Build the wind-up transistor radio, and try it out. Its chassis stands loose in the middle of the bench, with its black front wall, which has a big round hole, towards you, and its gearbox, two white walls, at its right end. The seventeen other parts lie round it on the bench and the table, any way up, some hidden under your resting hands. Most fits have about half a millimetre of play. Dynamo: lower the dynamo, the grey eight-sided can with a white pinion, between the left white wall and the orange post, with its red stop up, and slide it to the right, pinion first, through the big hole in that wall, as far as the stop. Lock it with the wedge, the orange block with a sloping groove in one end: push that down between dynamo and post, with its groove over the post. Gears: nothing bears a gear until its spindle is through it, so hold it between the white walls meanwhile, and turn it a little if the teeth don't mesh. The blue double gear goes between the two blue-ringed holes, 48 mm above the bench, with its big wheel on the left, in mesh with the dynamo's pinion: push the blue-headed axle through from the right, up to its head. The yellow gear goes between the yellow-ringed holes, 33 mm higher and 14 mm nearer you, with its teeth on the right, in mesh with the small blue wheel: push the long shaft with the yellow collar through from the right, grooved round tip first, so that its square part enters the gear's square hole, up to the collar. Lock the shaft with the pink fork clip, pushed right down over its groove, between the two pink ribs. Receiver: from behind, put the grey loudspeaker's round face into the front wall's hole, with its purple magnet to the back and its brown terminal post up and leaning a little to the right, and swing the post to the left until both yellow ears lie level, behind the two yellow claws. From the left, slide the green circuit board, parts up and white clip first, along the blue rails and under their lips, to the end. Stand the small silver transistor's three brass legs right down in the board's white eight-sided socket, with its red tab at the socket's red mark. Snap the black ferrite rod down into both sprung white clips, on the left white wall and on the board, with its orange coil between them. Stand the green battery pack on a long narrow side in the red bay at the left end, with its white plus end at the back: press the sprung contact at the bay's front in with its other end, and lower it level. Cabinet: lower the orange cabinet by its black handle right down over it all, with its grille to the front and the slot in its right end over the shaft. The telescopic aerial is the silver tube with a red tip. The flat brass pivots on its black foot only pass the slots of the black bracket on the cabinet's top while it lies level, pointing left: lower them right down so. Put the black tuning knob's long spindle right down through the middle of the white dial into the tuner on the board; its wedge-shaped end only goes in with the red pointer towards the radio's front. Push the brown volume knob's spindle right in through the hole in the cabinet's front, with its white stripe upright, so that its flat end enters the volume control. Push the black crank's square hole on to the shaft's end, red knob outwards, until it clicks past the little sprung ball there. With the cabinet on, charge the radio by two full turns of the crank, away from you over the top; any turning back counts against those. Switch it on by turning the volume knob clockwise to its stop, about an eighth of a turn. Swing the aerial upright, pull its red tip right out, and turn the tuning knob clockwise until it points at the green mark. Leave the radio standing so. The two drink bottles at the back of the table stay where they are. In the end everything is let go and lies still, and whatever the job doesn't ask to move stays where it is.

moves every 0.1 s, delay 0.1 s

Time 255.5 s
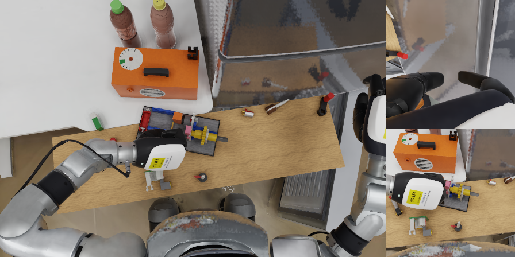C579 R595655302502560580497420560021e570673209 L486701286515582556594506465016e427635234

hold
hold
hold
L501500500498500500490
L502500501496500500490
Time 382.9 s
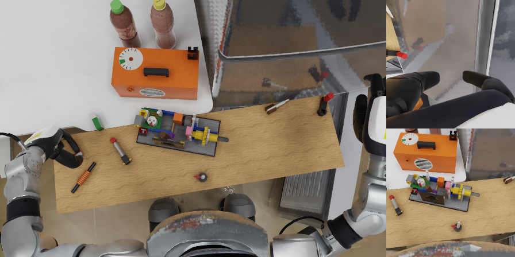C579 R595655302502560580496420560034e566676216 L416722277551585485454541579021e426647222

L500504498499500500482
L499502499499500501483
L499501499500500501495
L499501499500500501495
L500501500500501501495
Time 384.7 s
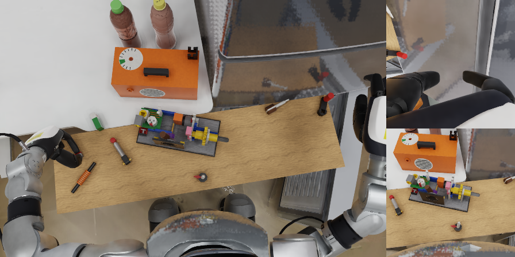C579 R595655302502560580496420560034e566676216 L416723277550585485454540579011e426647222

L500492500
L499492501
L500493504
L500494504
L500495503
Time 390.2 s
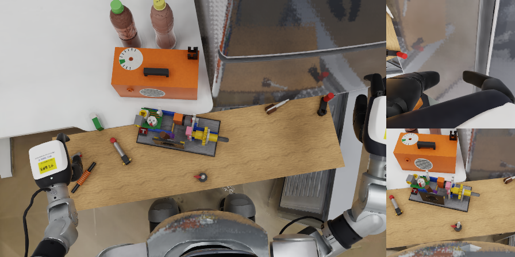C579 R595655302502560580496420560035e566676216 L413717278508593537458470585046e427645205

L498484506485498492500
L498484506485498491500
L499486508492499494500
L498488510499499497500
L495490510503498500500
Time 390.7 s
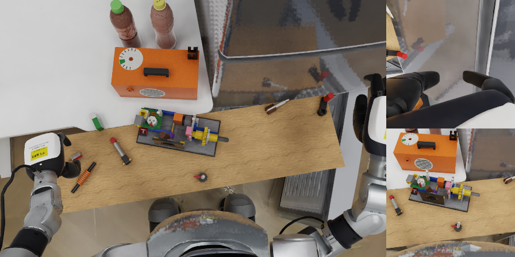C579 R595655302502560580496420560035e566676216 L415715276520597516455495589047e425635209

L493489511504498502500
L492488512505499502500
L492489511504499502500
L495491510504499502500
L496494506
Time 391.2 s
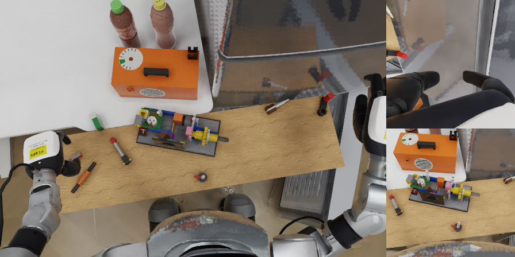C579 R595655302502560580496420560035e566676216 L414713278519597518454493589047e425635209

L497497503
L500499502
hold
hold
hold
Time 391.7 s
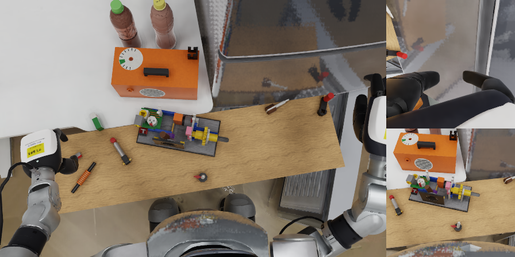C579 R595655302502560580496420560035e566676216 L412712279517597519454491588047e425634210

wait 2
L500493499498501500500
L500486498497501501500
L501487501492503503500
L504492506488505504500
L502501502484504506491
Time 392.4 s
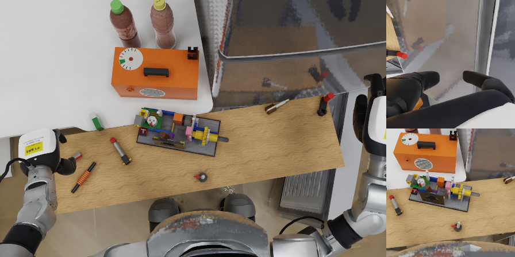C579 R595655302502560580496420560035e566676216 L414708280516598511458496590047e425631213

L498510492481503508491
L495513488482502509490
L495513488482502510493
L494511490483502511500
L494510491484502512500
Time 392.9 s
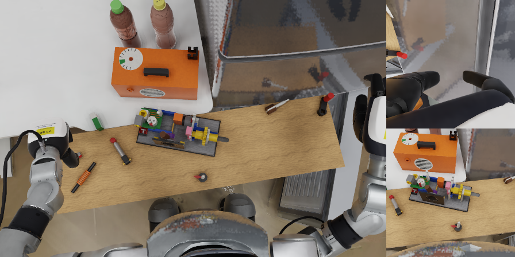C579 R595655302502560580496420560035e566676216 L416711280507599487463515592038e425636218

L492509491486501513500
L493509493487501514500
L493508494489501515500
L493507495490500515500
L492506495492499516500
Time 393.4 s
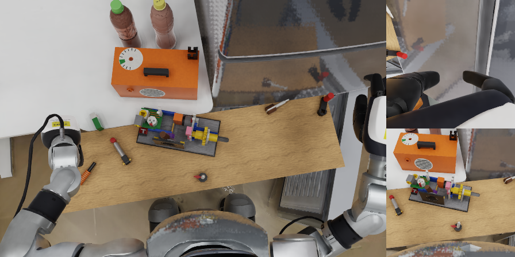C579 R595655302502560580496420560035e566676216 L416716278491594468462526589038e426643225

L493505497494499516500
L494505497497499513500
L494505497500499510500
L495504499501500508500
L496503501501500507500
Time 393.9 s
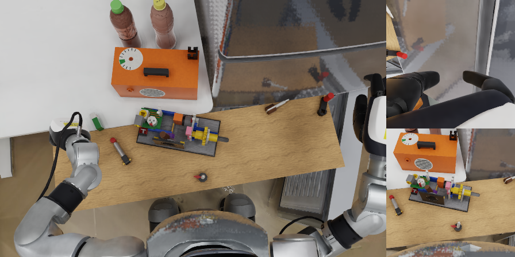C579 R595655302502560580496420560035e566676216 L415719276478590463456525586038e428649229

L497501501501500505500
L497499502501500504500
L497496504502501503500
L498497503
L498497503
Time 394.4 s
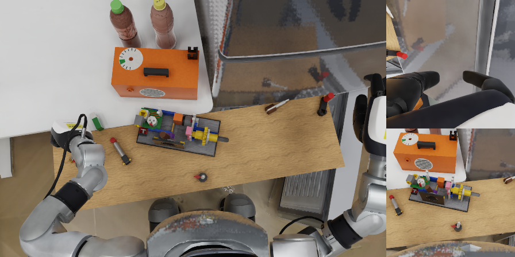C579 R595655302502560580496420560035e566676216 L415720275475589462455524586038e429651230

L498497503
L499498502
L499498502
L500498502
hold
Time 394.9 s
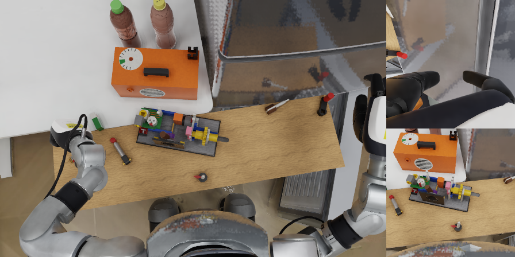C579 R595655302502560580496420560035e566676216 L414719276474589463456523587038e429651230

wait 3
L500502499
L500504498
L501505498
L501507497
L500507497
L500507498
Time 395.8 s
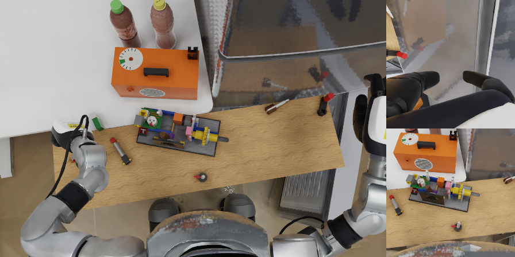C579 R595655302502560580496420560035e566676216 L414721276474589464456522587037e429652230

L500506498
L500507498
L499506498
L499507498
L499506498
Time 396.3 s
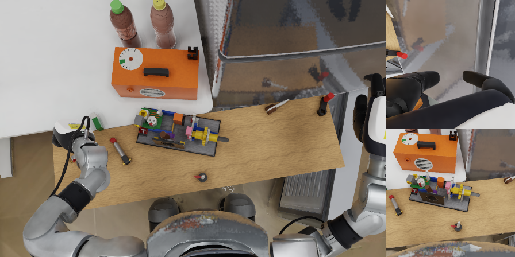C579 R595655302502560580496420560035e566676216 L414722276473589464456522587037e430653230

L500500500
L500500500500500500500
hold
L501502499
L502503497499500499485
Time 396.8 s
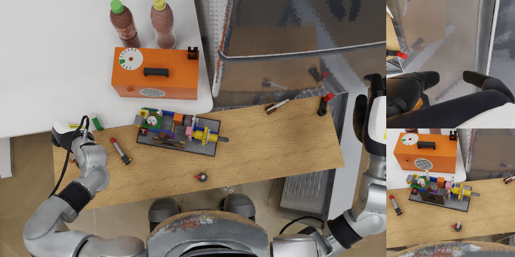C579 R595655302502560580496420560035e566676216 L414722276473589464455521587037e430653230

L503504495498500498485
L503504496498500498493
L502504497
L501505497
L501505498
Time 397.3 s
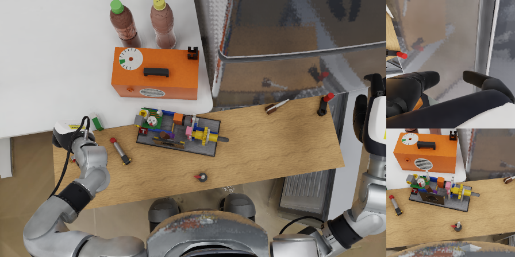C579 R595655302502560580496420560035e566676216 L414723276474589463456523587021e430653230

L501504498500499499483
L501504497499499499483
L501503498500499499492
L501503498499499499492
L501503498499499499492
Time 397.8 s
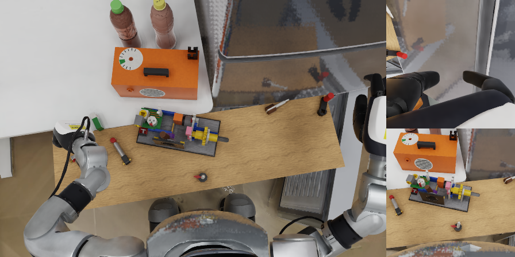C579 R595655302502560580496420560035e566676216 L414723276474589464456522587014e430653230

L501503497
L502503498
L502502498
L502502498
L502502498
L501502497
L501502498
L501502498
L501502498
L501502498
L501502498
L501502498
L501499498
L501495499
L501492499
L500488501
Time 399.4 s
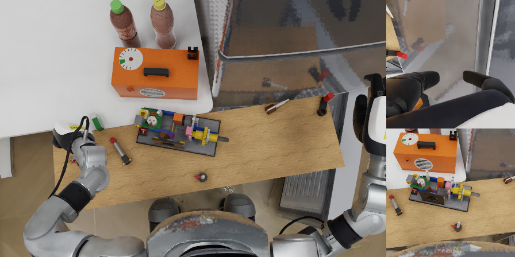C579 R595655302502560580496420560035e566676216 L415723275475589462455524586014e430652230

L500490503
L500493504
L500496503
L499496503
L499496503
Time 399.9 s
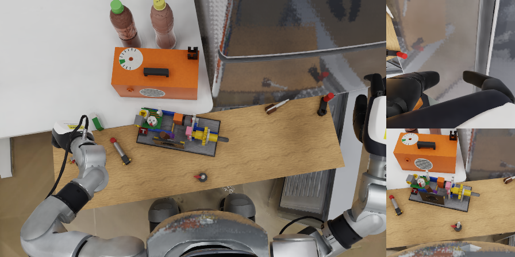C579 R595655302502560580496420560035e566676216 L415721275475589462455525586014e429651230

L499496503
L499497503
L499498502
L499499501
hold
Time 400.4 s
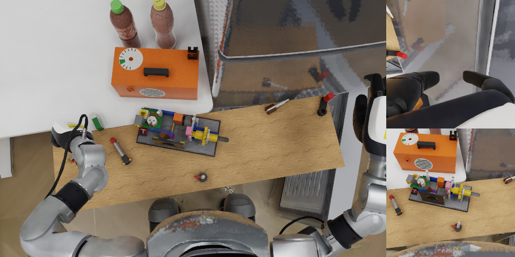C579 R595655302502560580496420560035e566676216 L415720275475589462455524586014e428650228

hold
L500499501504508501492
L500499502508515501492
L501498504510521501492
L504498508511522500492
L505499508511523499492
L505500506510522499492
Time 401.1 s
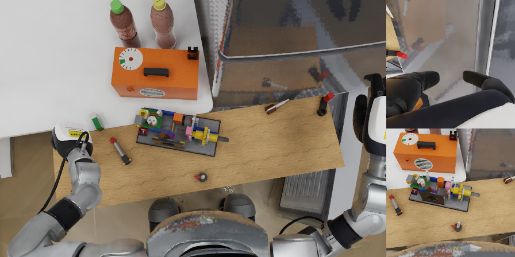C579 R595655302502560580496420560035e566676216 L413720276465592482480511597014e426646221

L505499506510522499492
L505499506510522499492
L504500504510522499492
L501501503510521499492
L500501502509521500492
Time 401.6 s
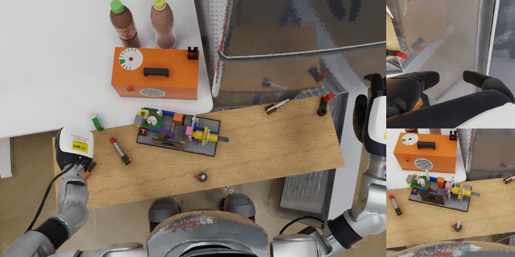C579 R595655302502560580496420560035e566676216 L415719279463593509514495599014e425641215

L499501501509521500492
L498502499509521500492
L498503498508521501492
L498505496507521500492
L498506494507521500492
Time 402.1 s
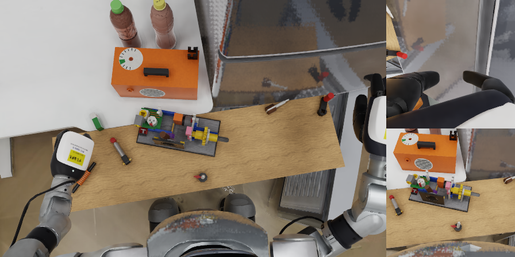C579 R595655302502560580496420560035e566676216 L415718282470588536545480587014e425642214

L497507492503513500492
L496507491500505500492
L497505492
L496505493
L496505494
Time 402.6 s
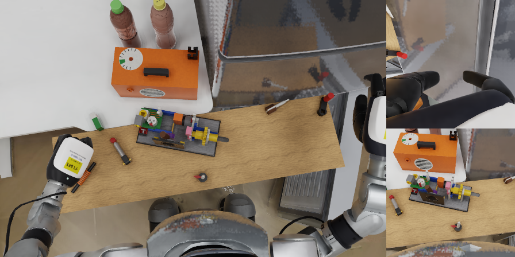C579 R595655302502560580496420560035e566676216 L416718282475586544556476579014e426645214

L496505494
L498504495
L499502496
L499501498
hold
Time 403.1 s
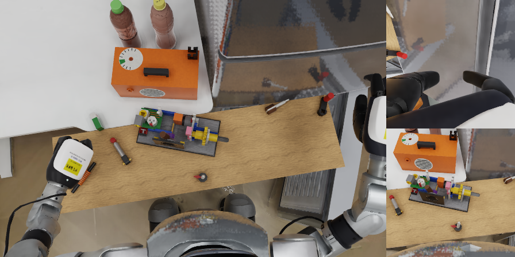C579 R595655302502560580496420560035e566676216 L415719280475587542556477580014e426645214

hold
hold
hold
L499491500
L500481500
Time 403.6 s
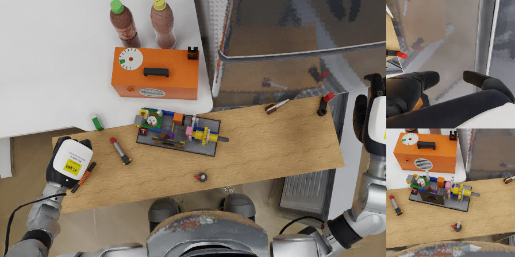C579 R595655302502560580496420560035e566676216 L415719280475587542555478580014e426641214

L502462501
L505448504501500498492
L515450510500498490492
L526460514498496482492
L532476512496495476492
